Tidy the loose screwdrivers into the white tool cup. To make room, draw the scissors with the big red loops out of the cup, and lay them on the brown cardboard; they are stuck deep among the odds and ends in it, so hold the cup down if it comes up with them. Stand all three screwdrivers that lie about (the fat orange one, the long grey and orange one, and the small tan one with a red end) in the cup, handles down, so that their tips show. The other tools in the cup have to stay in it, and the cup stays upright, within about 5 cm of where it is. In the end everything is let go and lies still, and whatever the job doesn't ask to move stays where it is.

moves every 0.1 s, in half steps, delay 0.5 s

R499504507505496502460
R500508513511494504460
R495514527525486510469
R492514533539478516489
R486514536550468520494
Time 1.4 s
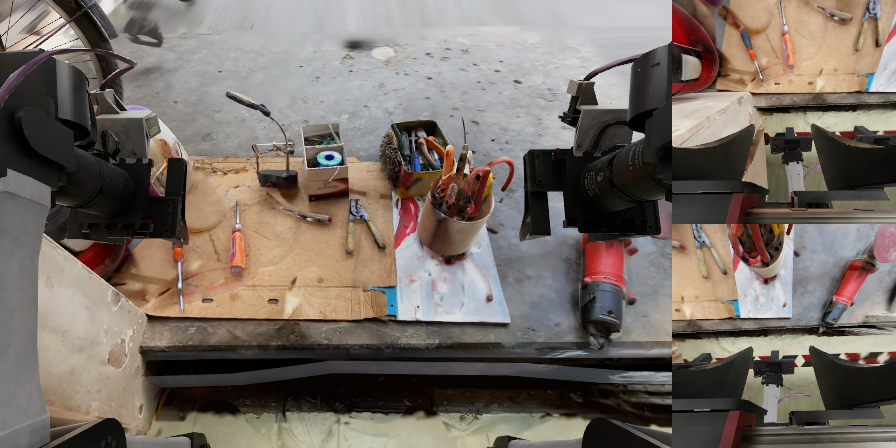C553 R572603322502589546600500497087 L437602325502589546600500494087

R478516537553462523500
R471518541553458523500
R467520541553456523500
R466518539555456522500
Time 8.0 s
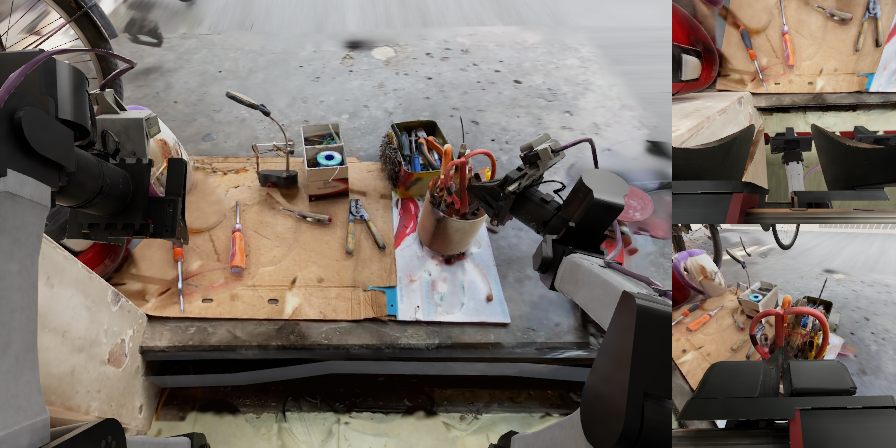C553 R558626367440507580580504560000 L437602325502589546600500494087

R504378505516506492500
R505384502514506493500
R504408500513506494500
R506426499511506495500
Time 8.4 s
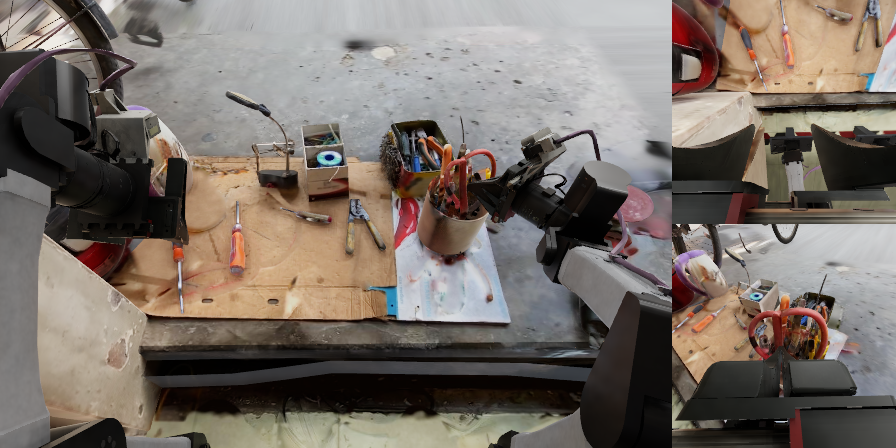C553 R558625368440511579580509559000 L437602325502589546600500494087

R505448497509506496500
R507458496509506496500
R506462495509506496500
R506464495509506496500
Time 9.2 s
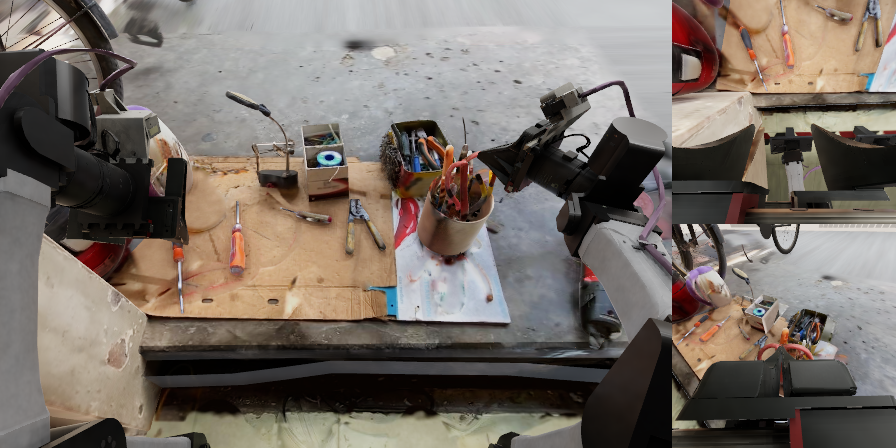C553 R558608370440509580580506560000 L437602325502589546600500494087

R505468497507506496500
R504478500505504497500
R504494500
R503502501
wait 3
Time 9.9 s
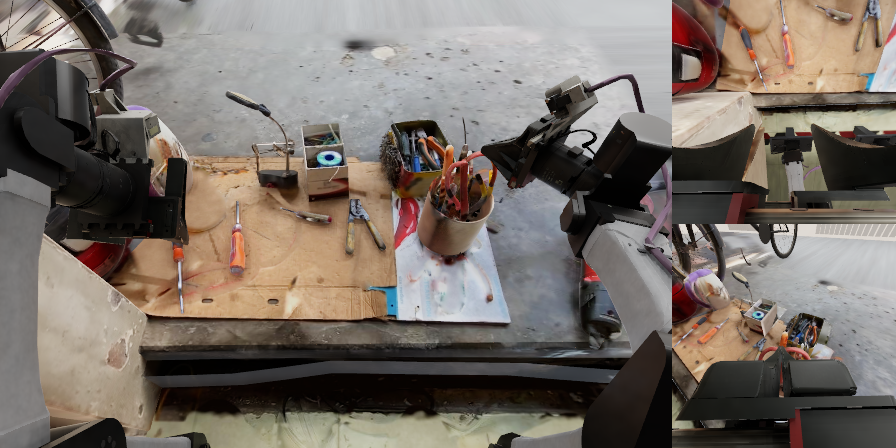C553 R559604369441507581581503558000 L437602325502589546600500494087

hold
R504510498496502497530
R504520494493504495530
R505540487486508489520
R504552480483510484500
R505564478483510479500
R506574477482510477500
R506574481482508482500
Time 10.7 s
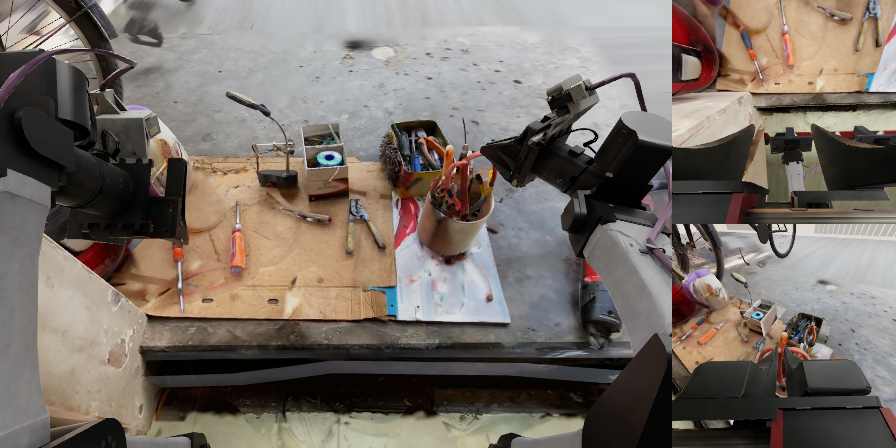C553 R559604369442508581582505557018 L437602325502589546600500494087

R506564486486506485500
R505546491492504488500
R501534493494502492500
R498528492496500495500
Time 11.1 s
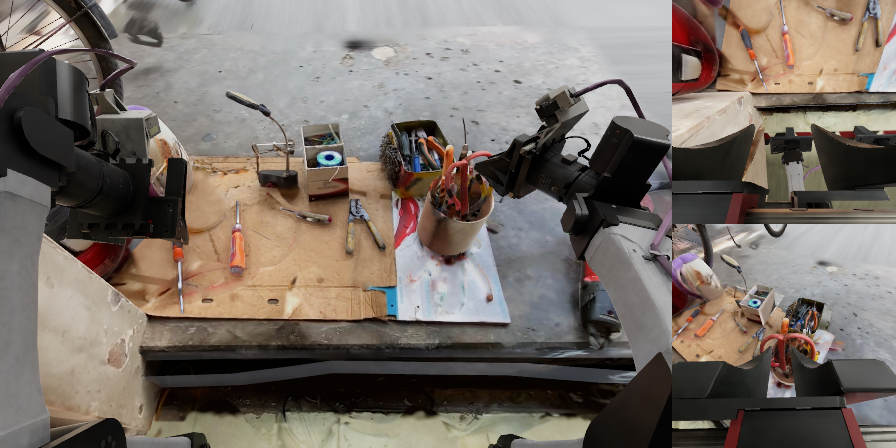C553 R559611365447520582585506553029 L437602325502589546600500494087

R496526491
R496524491
R494524492
R494524492
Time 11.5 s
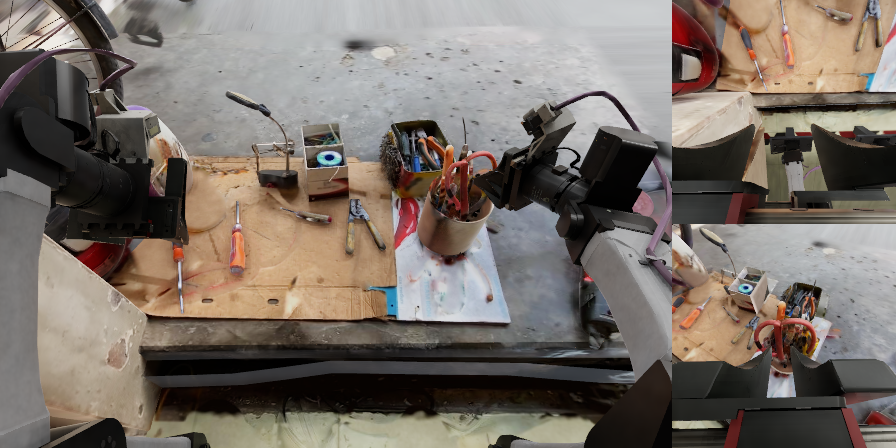C553 R561617364452528583587503549029 L437602325502589546600500494087

R494524492
R494524492
R494524492
R495518494
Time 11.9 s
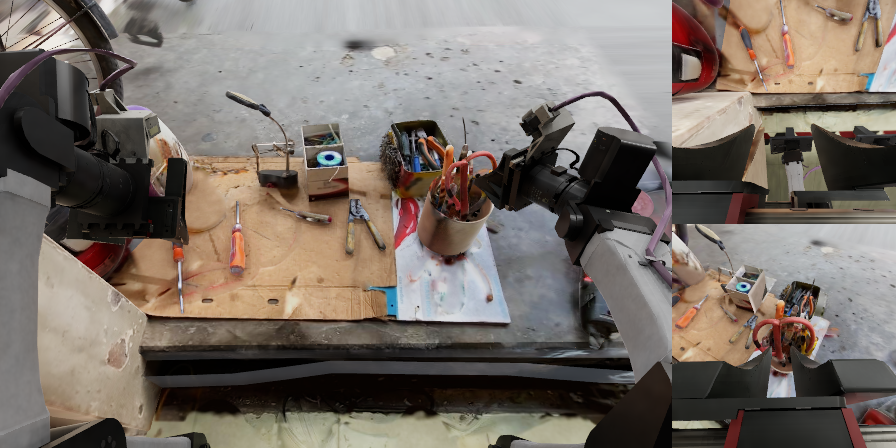C553 R561617364453529584588502548029 L437602325502589546600500494087

R496510497
R499506498
R499504498
R497504499
R497504499
R499504498
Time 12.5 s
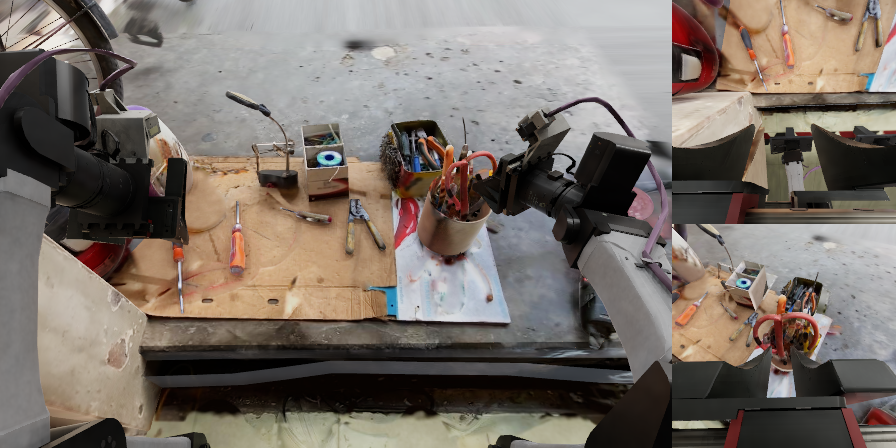C553 R561620363453530583587502549029 L437602325502589546600500494087

R499504498
R499504498
R499504498
R499504498
R499504498
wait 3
R495502504
R492504511
R486508522
R483512533
R484520541
R486524549495504503500
R488516553495504503500
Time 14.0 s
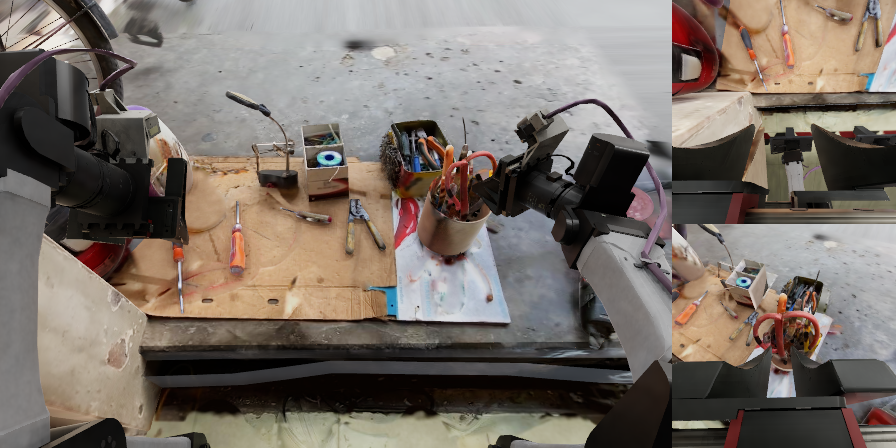C553 R560620363453531583587502549029 L437602325502589546600500494087

R489506554497506504500
R491498549501506502500
R492502542499506503500
R495502531
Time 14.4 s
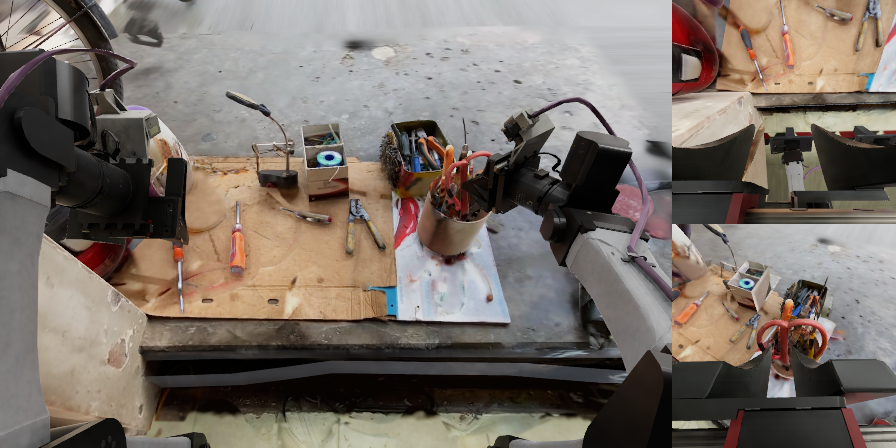C553 R556622366451530582586501551029 L437602325502589546600500494087

R499498525
R499496521
R501494520
R501494520
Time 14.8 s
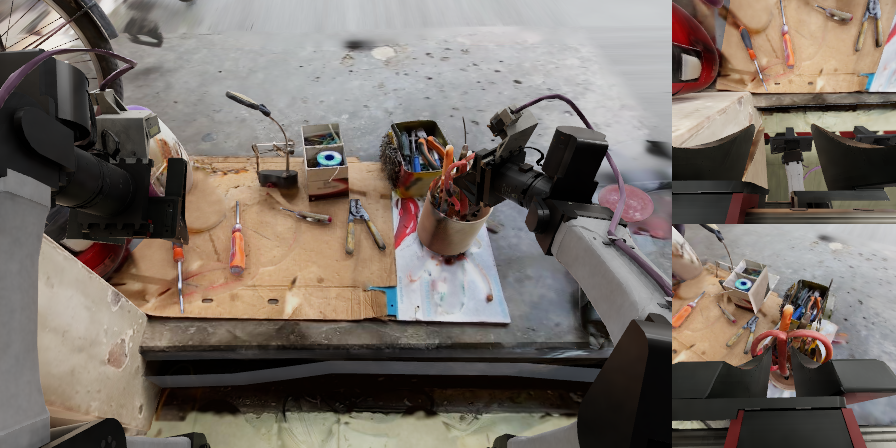C553 R554624371452531582586500551029 L437602325502589546600500494087

R501494520
R501494520
R501494520
R501498515
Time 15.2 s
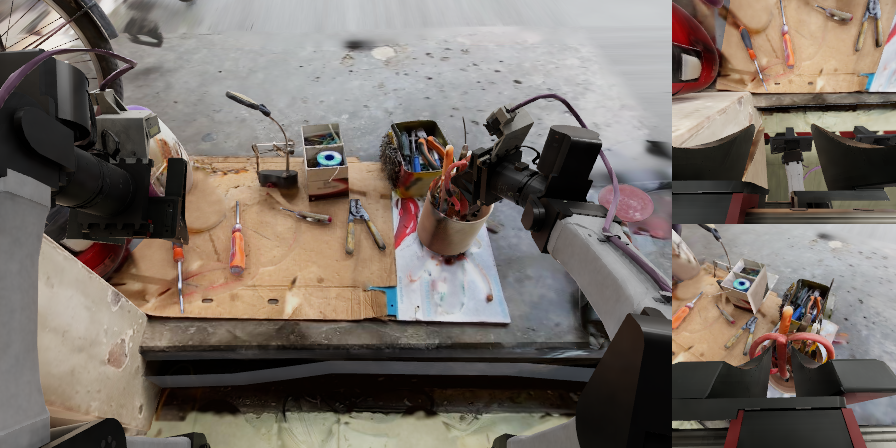C553 R554625372452532582587501550029 L437602325502589546600500494087

R501498511
R501498506
R502498504
R502498504
R502500504
R502500504
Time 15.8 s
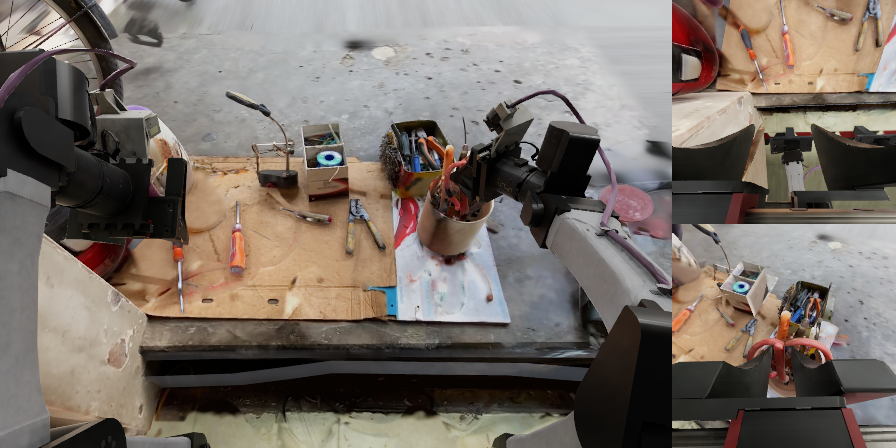C553 R554624374452531582587502550029 L437602325502589546600500494087

R502498504
hold
hold
hold
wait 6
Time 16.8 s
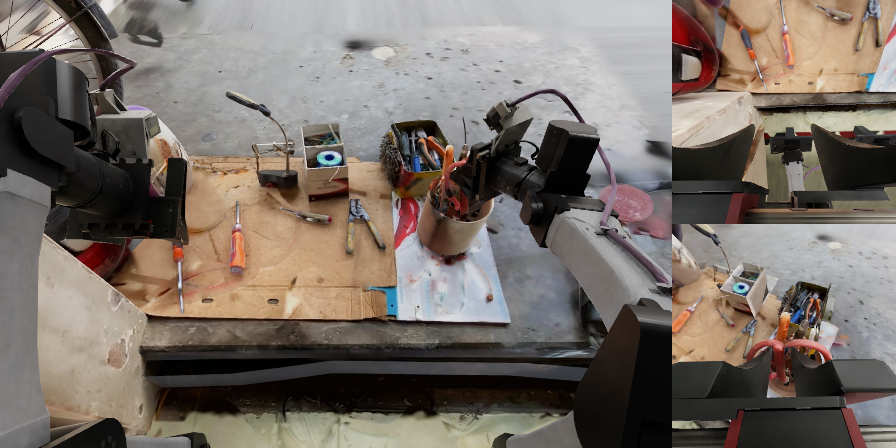C553 R554624374452531582587502549029 L437602325502589546600500494087

hold
R499500498500500500495
R496500497500500500495
R496500497500500500472
R498502496500500500475
R501500497500500500486
R501502497500500500486
R501502497500500500486
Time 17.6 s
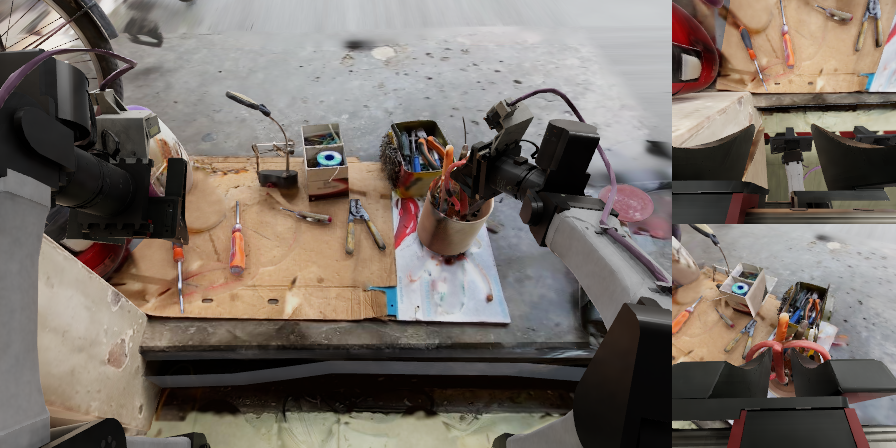C553 R554624375453531582587502549026 L437602325502589546600500494087

R499496498
R498488501
R497472504
R495454507
R491436509
R492428511
R494432510
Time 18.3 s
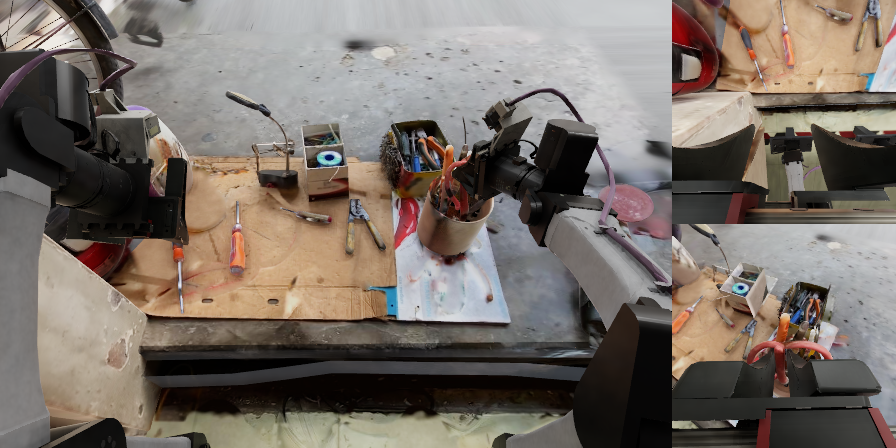C553 R553624375453531582587502549015 L437602325502589546600500494087

R494436510
R494442510
R494444510
R495458509
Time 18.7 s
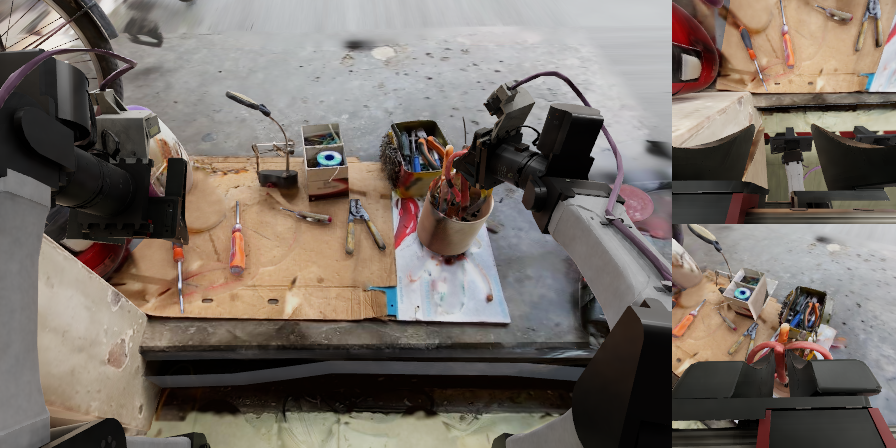C553 R552617376453532582587502549015 L437602325502589546600500494087

R498468505
R498486501
R499494498
hold
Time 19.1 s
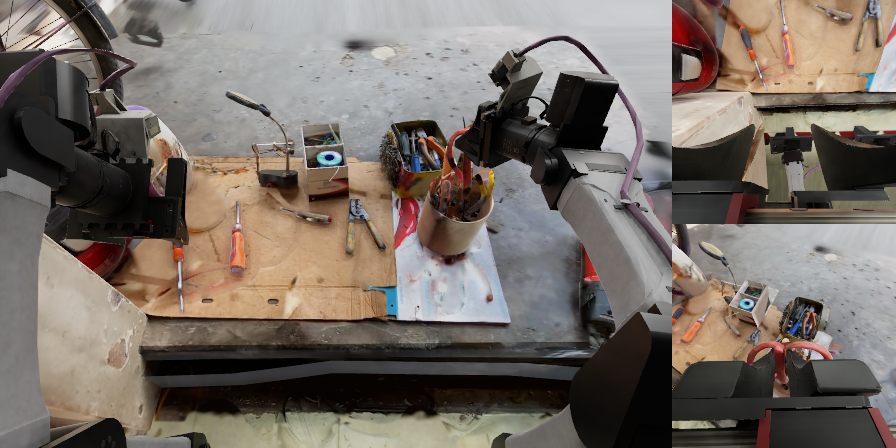C553 R551607378453532582587502549015 L437602325502589546600500494087

hold
hold
R499482498
R499462498
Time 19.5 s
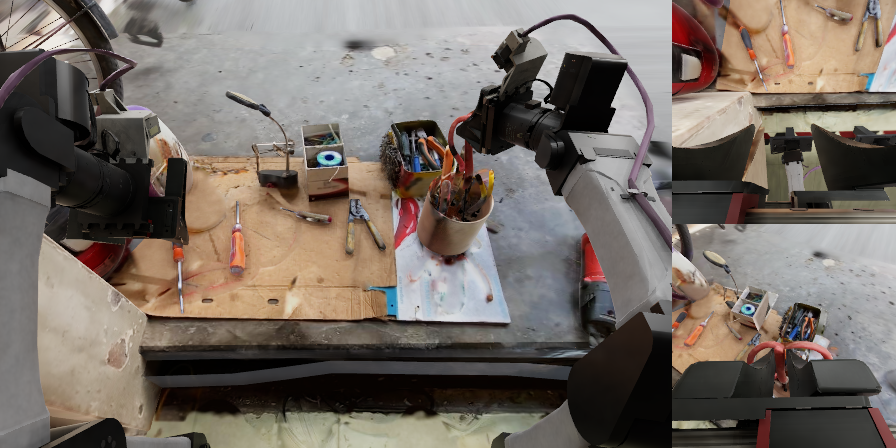C553 R551602379453531583587502549015 L437602325502589546600500494087

R500418500
R500386500
R494388496499504503490
R489406492493508504490
R474480479471522510490
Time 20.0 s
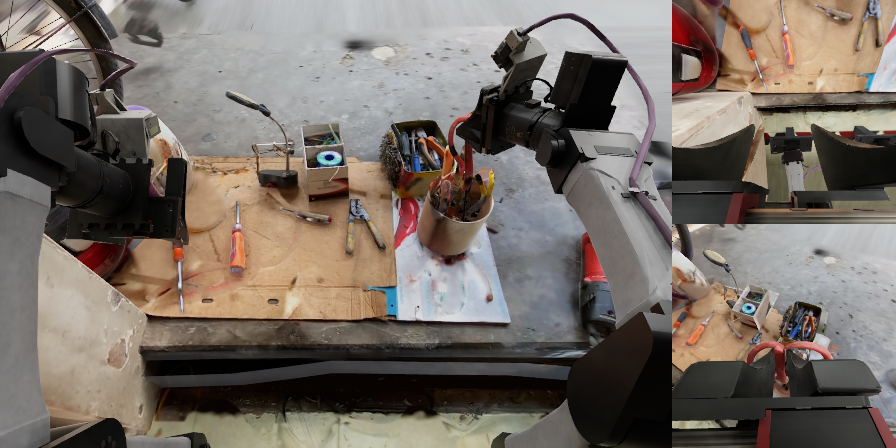C553 R551602379453532582587503549015 L437602325502589546600500494087

R466538472456534515490
R458586465443546519490
R459598462439556521490
R458612460437564522490
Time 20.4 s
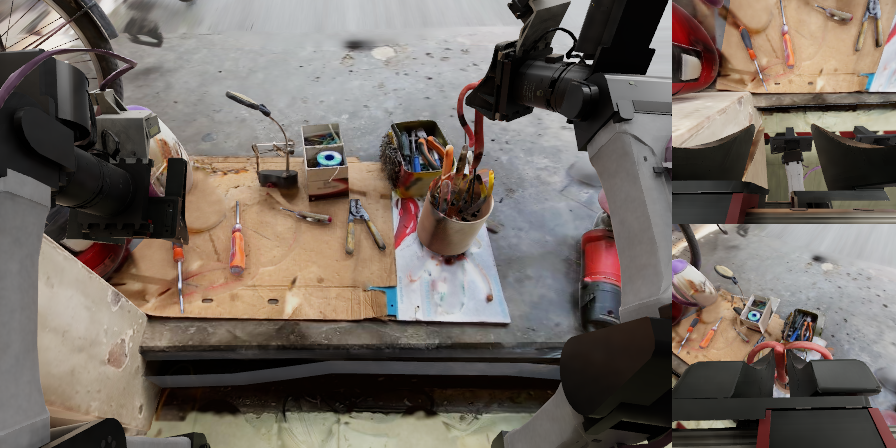C553 R550585378453534582587505548015 L437602325502589546600500494087

R459616458437570522490
R459614458442574522490
R459614458443578521490
R458622456444582518490
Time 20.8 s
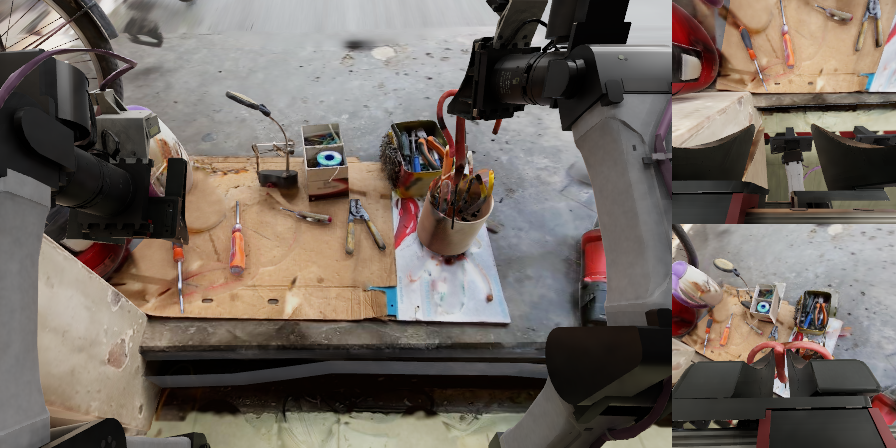C553 R540591371463553576593522530015 L437602325502589546600500494087

R455628458443584516490
R450638458443586515490
R448642457442590513490
R445642456444594509490
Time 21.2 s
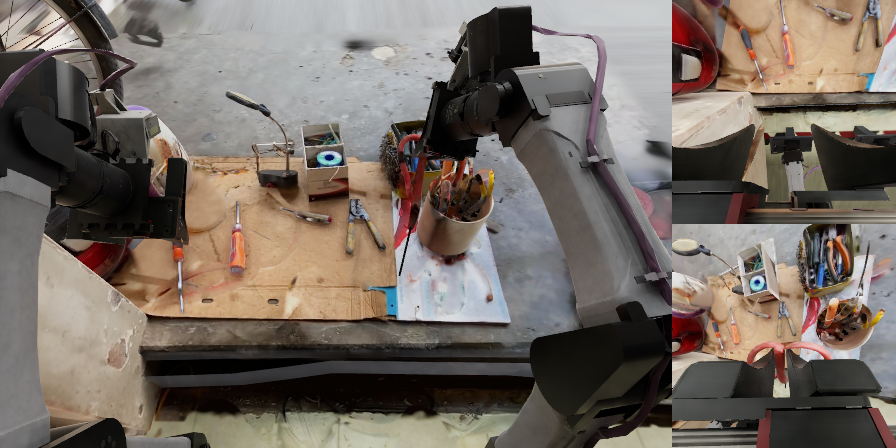C553 R530606364476572565594534497015 L437602325502589546600500494087

R442640455448596508490
R441638453451596504490
R442636450452596501490
R455632458461584497490
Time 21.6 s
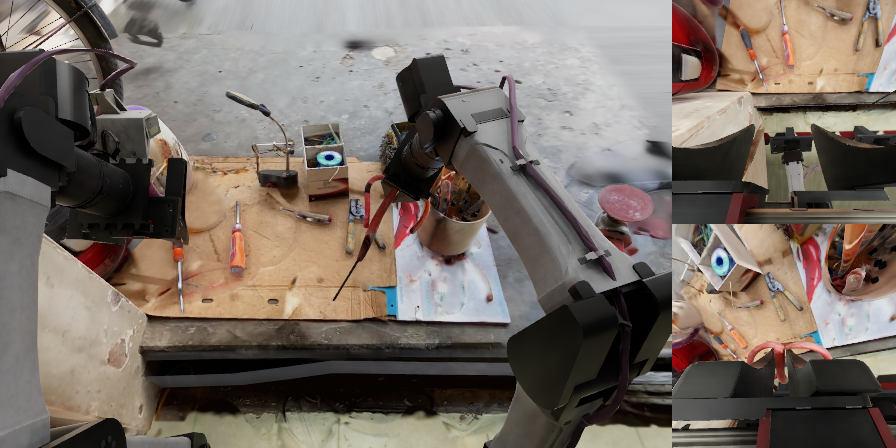C553 R520624356491588546582533453015 L437602325502589546600500494087

R465628466468570498490
R484618472478548500490
R497614479485530501490
R504598480488516499490
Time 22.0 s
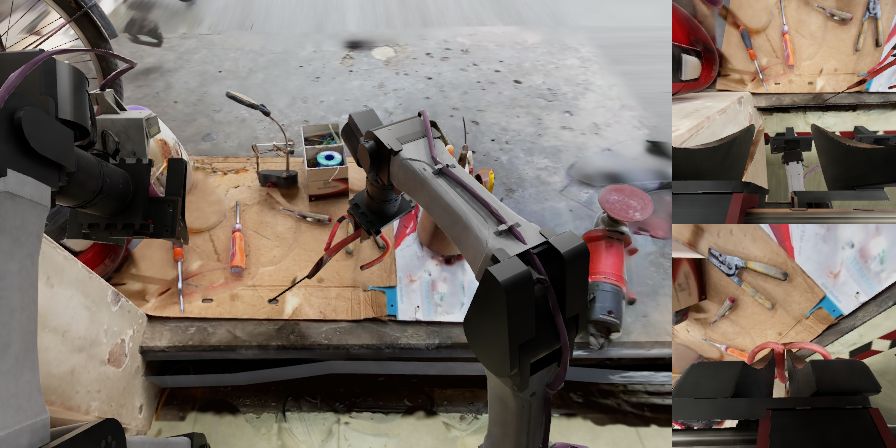C553 R508645349503598519553515416015 L437602325502589546600500494087

R506584477488508499490
R508564476490504498490
R508548476490502498490
R511536477491502495490
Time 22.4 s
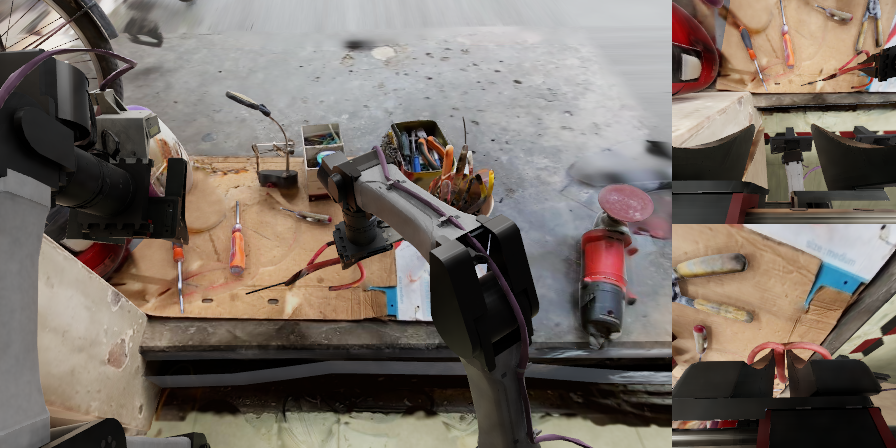C553 R502664347508600505524503403015 L437602325502589546600500494087

R511532477491502495490
R511524477491500495490
R512518479491500495490
R512516479491500495514
